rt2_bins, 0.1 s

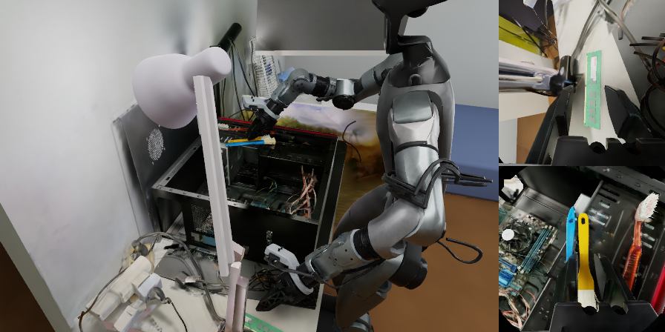R 396 -89 181, 55 33 -77, 50 -86 -1, 18. L 198 353 49, 65 36 -67, -10 -83 -55, 37. Camera 83 745 679, 29 -77 -57, -94 -35 0

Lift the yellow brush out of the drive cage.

0 128 128 127 128 128 128 199 128 128 129 126 126 127 137
